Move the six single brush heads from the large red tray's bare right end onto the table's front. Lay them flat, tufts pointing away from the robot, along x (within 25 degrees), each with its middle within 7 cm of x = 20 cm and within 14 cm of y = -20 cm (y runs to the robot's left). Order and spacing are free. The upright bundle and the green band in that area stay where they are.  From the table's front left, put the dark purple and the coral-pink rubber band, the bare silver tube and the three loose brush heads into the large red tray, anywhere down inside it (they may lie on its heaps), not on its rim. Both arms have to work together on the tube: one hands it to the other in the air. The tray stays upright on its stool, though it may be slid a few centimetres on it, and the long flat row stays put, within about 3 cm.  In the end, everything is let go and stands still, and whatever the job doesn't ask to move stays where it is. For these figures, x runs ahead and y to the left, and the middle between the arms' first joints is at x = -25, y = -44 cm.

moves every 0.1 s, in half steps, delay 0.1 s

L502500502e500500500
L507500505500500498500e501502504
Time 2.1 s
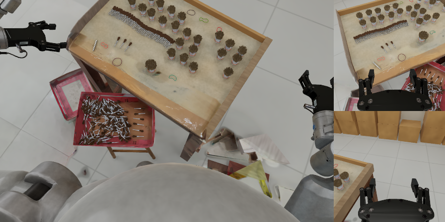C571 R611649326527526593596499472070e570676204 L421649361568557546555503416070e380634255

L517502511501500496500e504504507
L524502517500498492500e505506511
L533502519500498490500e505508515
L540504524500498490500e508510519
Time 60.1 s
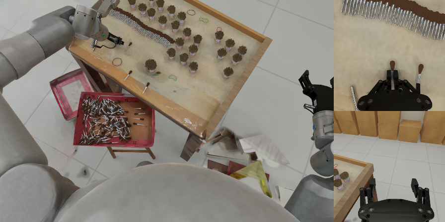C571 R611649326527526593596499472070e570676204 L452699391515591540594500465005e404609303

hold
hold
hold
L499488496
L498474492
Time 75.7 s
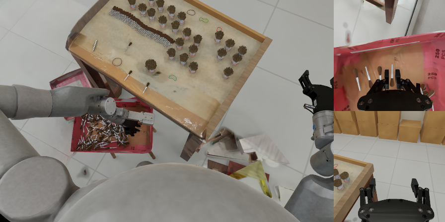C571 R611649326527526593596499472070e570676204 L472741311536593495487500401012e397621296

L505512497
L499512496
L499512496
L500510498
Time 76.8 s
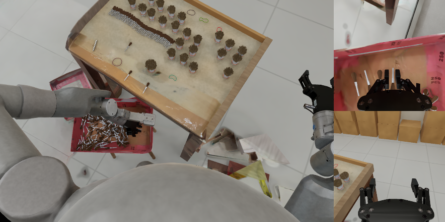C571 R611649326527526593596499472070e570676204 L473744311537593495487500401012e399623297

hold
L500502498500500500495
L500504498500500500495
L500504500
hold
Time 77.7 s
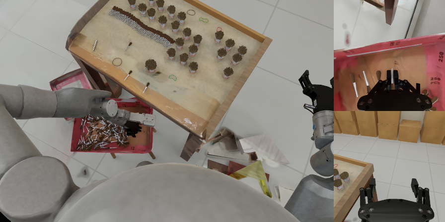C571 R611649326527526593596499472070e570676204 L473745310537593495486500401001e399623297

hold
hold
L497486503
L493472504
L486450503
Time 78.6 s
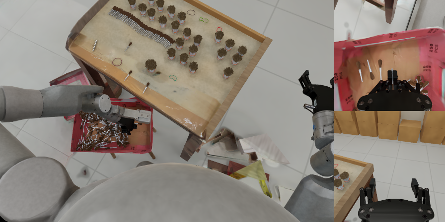C571 R611649326527526593596499472070e570676204 L469735311536593495487500401001e393617292

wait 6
L503484497498508502500
L503470495499516504500
L508448500501526506500
L508436498502532508500
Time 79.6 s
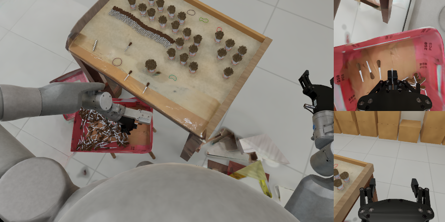C571 R611649326527526593596499472070e570676204 L469731309533594491478498402001e393616292

L515430503504534507500
L515432503506534507500
L515436505507536505500
L517438504507536505500
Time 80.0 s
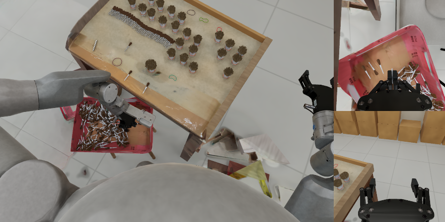C571 R611649326527526593596499472070e570676204 L471718309524596485454498411001e393613292

L520444506507536505500
L522446507509536504500
L521450510509536502500
L521454510510538500500
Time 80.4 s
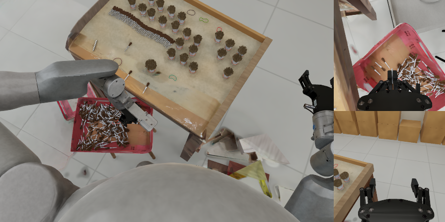C571 R611649326527526593596499472070e570676204 L474706309516597484430500428001e395610295

L521460512510538500500
L523462511510536498500
L522466516508536498500
L520470518506536499500
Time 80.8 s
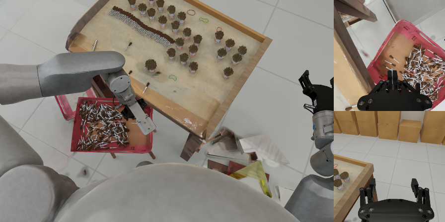C571 R611649326527526593596499472070e570676204 L477699311513598486415504447001e398608298

L520474524506536499500
L518476527506536499500e527470523
L517480529504536499500e534466525
L516480533502536500500
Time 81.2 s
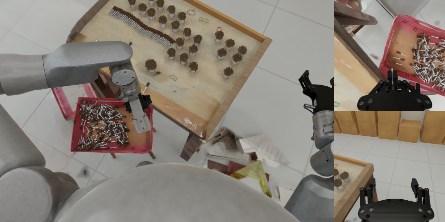C571 R611649326527526593596499472070e570676204 L481694316510599486403506475001e403604302

L516484535500536502500
L514490536499536504500
L516492537499536504500e555468529
L514496538499536504500e559462528
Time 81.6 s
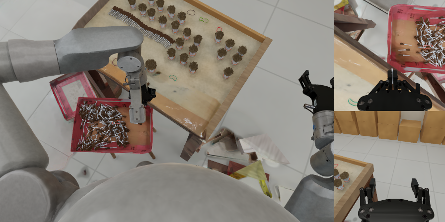C571 R611649326527526593596499472070e570676204 L483692322505598483400505499001e410600307

L513498542499536504500
L513502542499536504500
L512514534499530504500
L509522525499522504500e552484515
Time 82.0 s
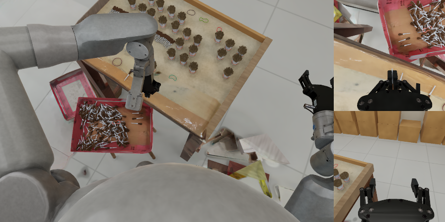C571 R611649326527526593596499472070e570676204 L485691329498598482403502525001e421596311

L508522517498518502500e546484512
L502514518501514504500
L503510512500508502500
L503512503
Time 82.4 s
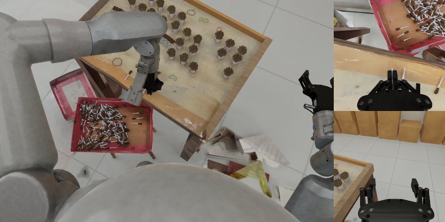C571 R611649326527526593596499472070e570676204 L487695333493598482407500537001e429595314

L502512502
L502514502500502500500
L502514502
L502512502
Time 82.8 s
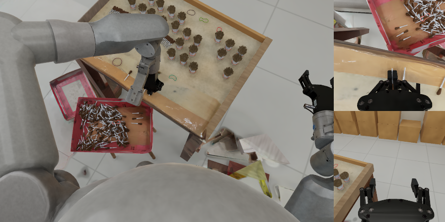C571 R611649326527526593596499472070e570676204 L487697333493598482408500538001e430596314

L502510502
L502506500
L502504500
hold
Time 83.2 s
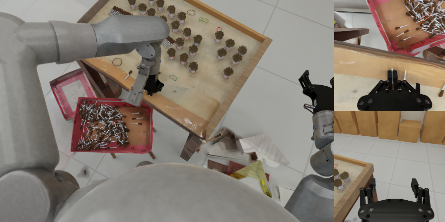C571 R611649326527526593596499472070e570676204 L487698334493598482408500538001e430597314

hold
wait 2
L502500502500500500514
L500500500500502500512
L500500500500502500509
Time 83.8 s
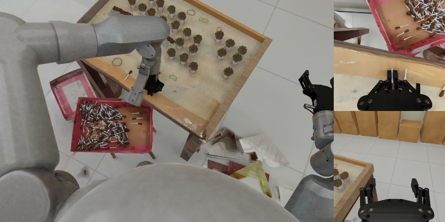C571 R611649326527526593596499472070e570676204 L487699334493598482408500538007e430597315

hold
hold
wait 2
L496480501500494500500
L493460504500488498500
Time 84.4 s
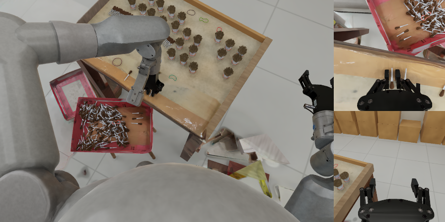C571 R611649326527526593596499472070e570676204 L487698334493598482408500538012e430596314

L480454513502476498500
L470460515502466498500
L464470514502462498500
L464476514501462496500
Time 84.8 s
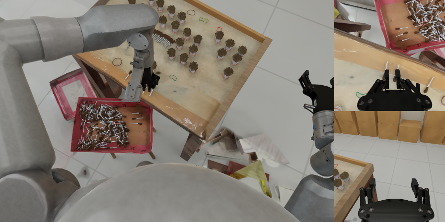C571 R611649326527526593596499472070e570676204 L484690335498598481402502520012e424593312

L464482514501462496500
L467486516501462496500
L467490517500462498500
L467492517500462498500
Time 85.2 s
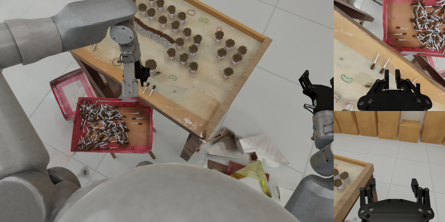C571 R611649326527526593596499472070e570676204 L477687338506598482400505493012e414592307

L468496521502462498500
L468498521500462498500
L468502523500462498500
L467504528500462498500
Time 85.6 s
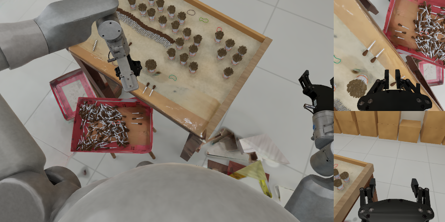C571 R611649326527526593596499472070e570676204 L471687343513598485407507463012e407594304

L470506529500462498500
L470510533500460498500
L471510535498460498500e484522491
L466512534496462499500e486524493
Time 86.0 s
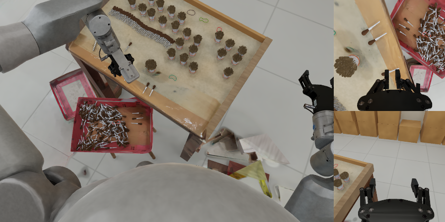C571 R611649326527526593596499472070e570676204 L466688348517598489419508442012e404595302

L466510534496462499500
L463510537496462499500
L463504539494462499500
L463502537494464501500
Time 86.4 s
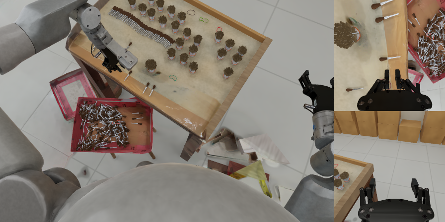C571 R611649326527526593596499472070e570676204 L460689355521597491438506422012e402598301

L475500524496478501500
L479498517496484501500
L479498517494484501500
L482498518496484501500
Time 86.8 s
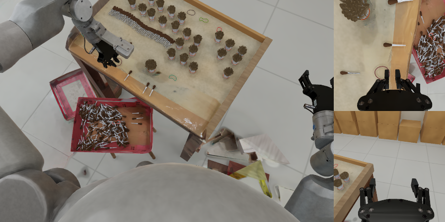C571 R611649326527526593596499472070e570676204 L454689360523597491452503413012e403599301

L485498514496488501500
L488498511496490499500
L490498508498492500500
L493500506
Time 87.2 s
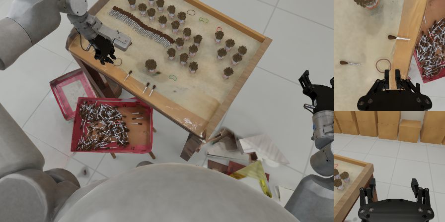C571 R611649326527526593596499472070e570676204 L452689363524597491459501409012e403599302

L493500504498496500500
L491498506498494500500
L492498508498492500500
L493498506
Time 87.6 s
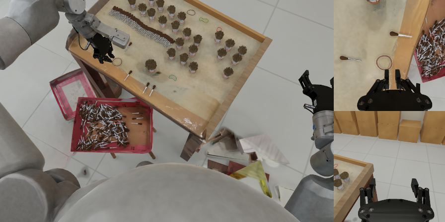C571 R611649326527526593596499472070e570676204 L450689364524597491463501407012e404599302

L496500501
hold
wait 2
L505516497498500500507
L511530495498500500507
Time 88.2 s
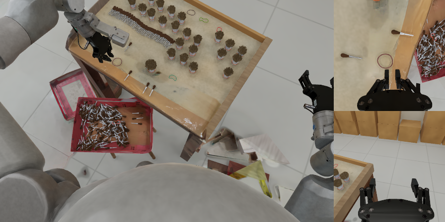C571 R611649326527526593596499472070e570676204 L450689365524597491464500407013e404600302

L513534495500500500505
L509528496
L507522494
L507518494
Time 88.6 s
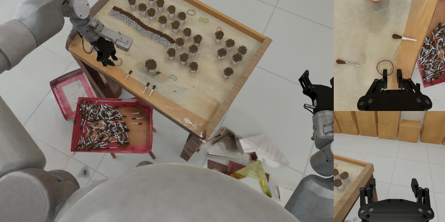C571 R611649326527526593596499472070e570676204 L452695364524597491464500407018e405601304

L505516497
L505510497
L502508498
L500510500
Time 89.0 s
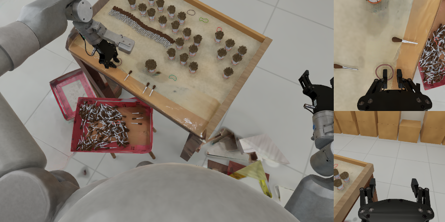C571 R611649326527526593596499472070e570676204 L453697364524597491464500407018e406602304

L500514500
L500514500
L500508500
hold
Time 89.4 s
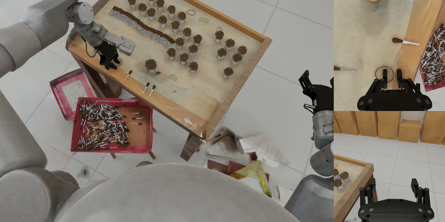C571 R611649326527526593596499472070e570676204 L453699364524597491464500407018e406602305

hold
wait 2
L500504500500500500490
L500506500500500500490
L498506498498500500493
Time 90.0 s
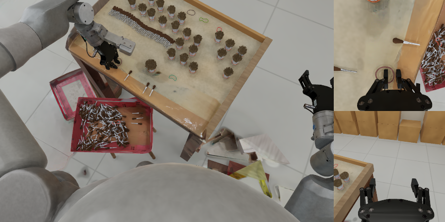C571 R611649326527526593596499472070e570676204 L454699364524597491464500407009e407602305

hold
hold
hold
hold
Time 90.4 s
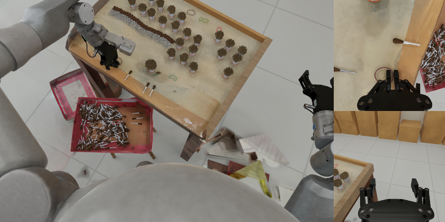C571 R611649326527526593596499472070e570676204 L454699364524596490464500407006e407603305

L498502498500500500494
L498502498500500500494
hold
hold
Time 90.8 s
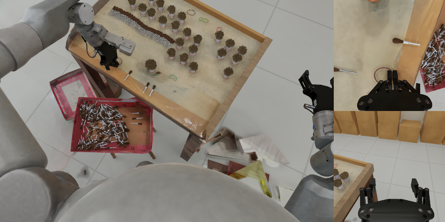C571 R611649326527526593596499472070e570676204 L453700364524596490464500407002e407602305

L498486500
L496472501
L493450506
L490436508
L496454509
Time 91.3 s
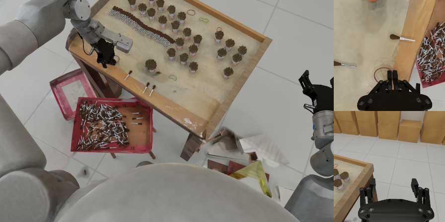C571 R611649326527526593596499472070e570676204 L451694363524597489464498407002e406601304

L504480507
L502496502
L502496502
L502496502
L502496502
L502498502
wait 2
L497496478502496500499
L493494457503492497499
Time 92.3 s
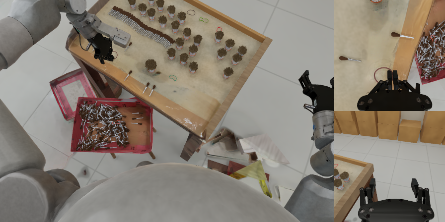C571 R611649326527526593596499472070e570676204 L451690363524597491465500406002e402600300

L490498437503488495499
L489502431501486494499
L488502429501488494499
L489514431501488494499
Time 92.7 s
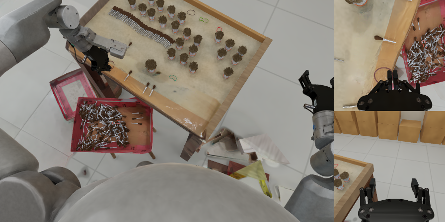C571 R611649326527526593596499472070e570676204 L448690350527596494474502404002e391603290

L493526432498488492499
L491532432498488492499
L493542440498490492499
L496552446496490493499
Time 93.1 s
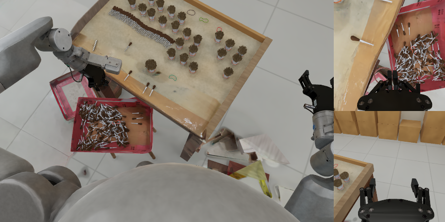C571 R611649326527526593596499472070e570676204 L447695338533594497482503402002e383609279

L495556448495490495499
L498562453495492495499
L501568459495492495499
L502570461495492495499
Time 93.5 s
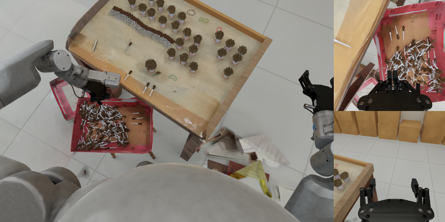C571 R611649326527526593596499472070e570676204 L447707330537593497488502401002e381611275

L501572465497492497499
L499574469497494497499
L499572469495494497499
L499568476
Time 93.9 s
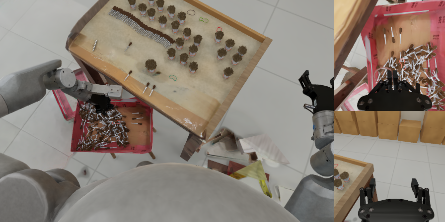C571 R611649326527526593596499472070e570676204 L448721325541591498494501400002e383611278

L498558480498498500499
L497548484e512514518
L495540485498498500499e506520509
L494540483
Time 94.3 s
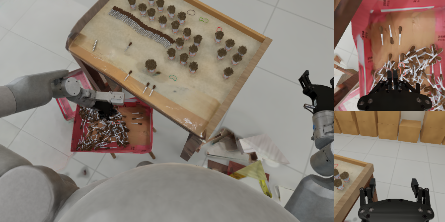C571 R611649326527526593596499472070e570676204 L449729324542591500495502400002e386611283

L491534479
L498520492
L499516494
L499514496
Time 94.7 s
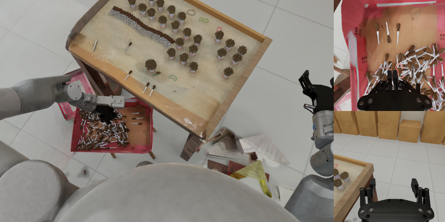C571 R611649326527526593596499472070e570676204 L449734322542591499496500400002e387612285

L497514497
L497514497
L497514497e502510500
L497512497e500510498
